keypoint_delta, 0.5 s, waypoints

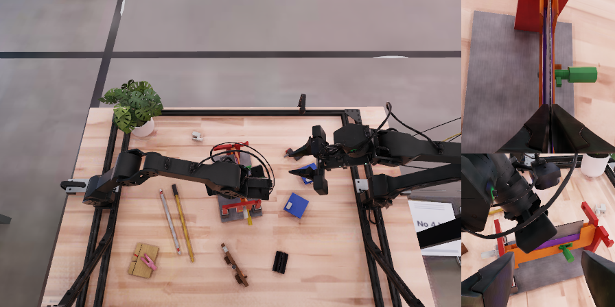R 162 749 328, -84 53 9, 10 0 99, 45. L 11 907 352, 11 85 52, 96 -23 16, 2. Camera 1029, -1 90 43, 100 1 0

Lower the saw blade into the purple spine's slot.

R500500500500501496500500504 L501508500498501499506499501
